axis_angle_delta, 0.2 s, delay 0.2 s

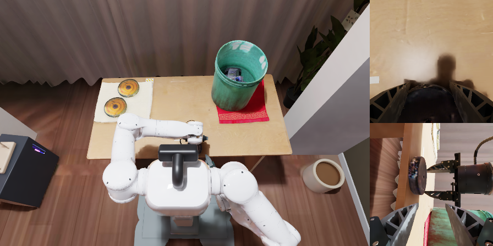R 224 -133 54, 92 36 -12, 11 5 99, 40. L 343 -70 19, 26 -1 -97, -5 -100 0, 56. Camera -191 -34 1238, 47 1 -88, 0 -100 -2

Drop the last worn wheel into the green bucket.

right position: -2.8 1.2 -1.8; rotation: 0.01 0.67 -0.74 0.7; gripper: 4.0
left position: -1.6 -0.7 1.3; rotation: -0.05 -0.10 -0.99 1.8; gripper: 6.2
